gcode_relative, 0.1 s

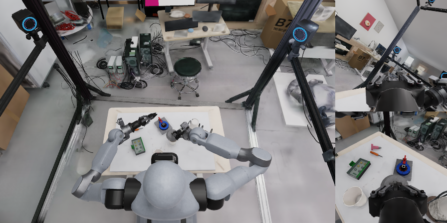R 475 -47 172, 44 48 -76, 72 -70 -2, 10. L 543 71 326, 49 -86 10, -73 -35 59, 25. Camera -157 -11 1459, 54 0 -84, -1 -100 0

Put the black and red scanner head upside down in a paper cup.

T1 G91 G1 X-0.1 Y-0.6 Z-0.9 A0.0 B0.0 C0.0 S0.0
T2 G91 G1 X6.3 Y-0.8 Z-4.7 A4.9 B-4.0 C-3.3 S23.9
